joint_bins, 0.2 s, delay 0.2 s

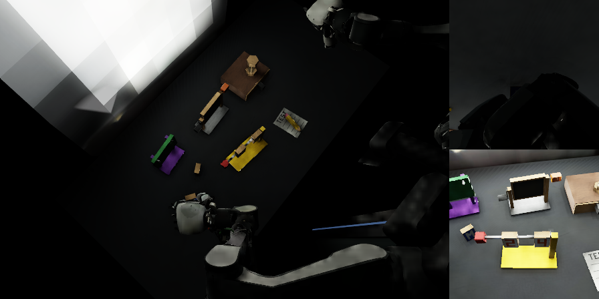R joints 3 -40 46 -61 -66 -13, 412 -369 191, 10 19 -98, 88 -47 0, 54, tips -47 -112 68, -47 -33 74, -30 -74 2, -42 -74 -12, -52 -71 -29. L joints 72 -60 50 85 84 -114, 400 298 34, 53 -35 -77, 55 84 0, 32, tips 10 -98 78, 11 -40 79, 18 -73 14, 36 -72 6, 55 -70 -2. Camera 239 317 1011, 19 -21 -96, -76 -65 0

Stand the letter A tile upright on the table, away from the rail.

128 128 128 128 128 128 160 128 128 128 128 128 128 128 128 128 128 128 128 128 128 128 128 128 128 128 128 128 0 128 128 128 128 128 128 128 128 128 128 128 128 128 128 128
